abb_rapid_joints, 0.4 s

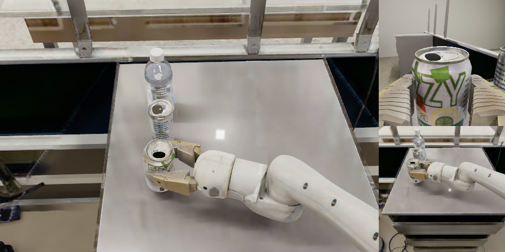R joints -20 30 58 87 81 31 -110, 583 130 96, 34 94 0, 94 -34 0, 63. Camera 122 90 771, 63 -4 -78, -6 -100 0
MoveAbsJ [-20.0,30.5,58.2,87.0,80.7,31.4,-110.2], vmax, fine, tool0;
g_MoveTo 62.7;

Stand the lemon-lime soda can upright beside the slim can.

MoveAbsJ [-20.5,31.9,58.9,87.2,80.8,31.1,-111.4], vmax, fine, tool0;
g_MoveTo 55.5;
